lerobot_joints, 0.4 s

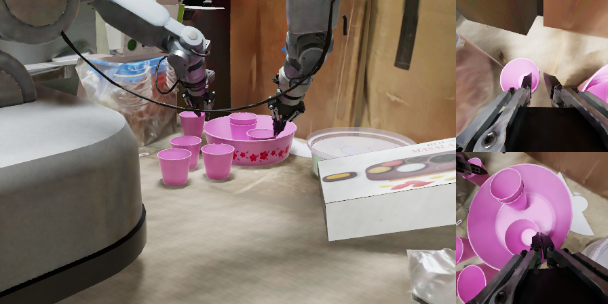R joints -3 67 -79 52 75 -17 -17, 558 -58 74, 23 46 -86, 76 -64 -14, 4. L joints 23 -67 50 -61 -97 -1 -61, 564 220 66, 51 35 -78, 41 -90 -14, 24. Camera -413 -821 451, 68 66 -33, 69 -72 0
{"right_j1.pos": -2.9, "right_j2.pos": 66.7, "right_j3.pos": -79.3, "right_j4.pos": 51.5, "right_j5.pos": 74.6, "right_j6.pos": -17.3, "right_j7.pos": -17.2, "right_grip.pos": 4, "left_j1.pos": 23.4, "left_j2.pos": -66.9, "left_j3.pos": 50.4, "left_j4.pos": -61.5, "left_j5.pos": -96.7, "left_j6.pos": -1.4, "left_j7.pos": -60.7, "left_grip.pos": 24}

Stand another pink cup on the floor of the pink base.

{"right_j1.pos": -3.1, "right_j2.pos": 66.8, "right_j3.pos": -79.4, "right_j4.pos": 51.3, "right_j5.pos": 74.4, "right_j6.pos": -17.3, "right_j7.pos": -17.3, "right_grip.pos": 0, "left_j1.pos": 23.4, "left_j2.pos": -67.0, "left_j3.pos": 50.6, "left_j4.pos": -61.3, "left_j5.pos": -96.5, "left_j6.pos": -1.4, "left_j7.pos": -60.6, "left_grip.pos": 23}
